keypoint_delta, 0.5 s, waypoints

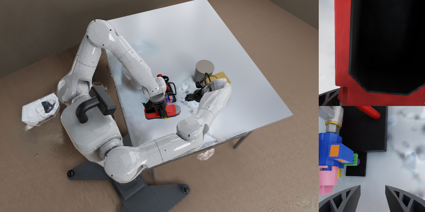R 173 1038 648, -48 82 30, 86 38 34, 29. L 18 1027 561, 17 98 3, -27 2 96, 65. Camera 1199, 0 86 51, 100 0 0

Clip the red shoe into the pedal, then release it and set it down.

R500500500496498498504502501 L501586492519498461494499541
